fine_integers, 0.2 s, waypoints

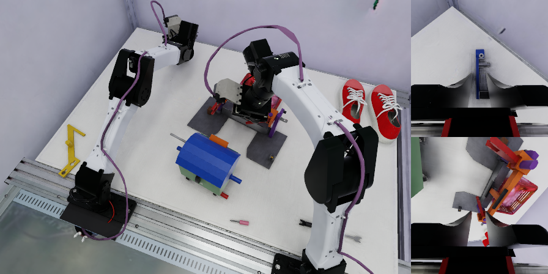R 357 -44 141, 15 27 -95, 96 20 20, 36. L 649 348 22, 65 60 -46, 68 -73 1, 37. Camera -153 -67 800, 50 17 -85, 33 -94 1
35670,-4447,14107,-18973,-23837,-4763,3594,64938,34769,2219,-22373,-8929,-13661,3657

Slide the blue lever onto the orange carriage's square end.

35854,-4382,12032,-19383,-23366,-4308,3568,64932,34777,2218,-22373,-8929,-13661,3568
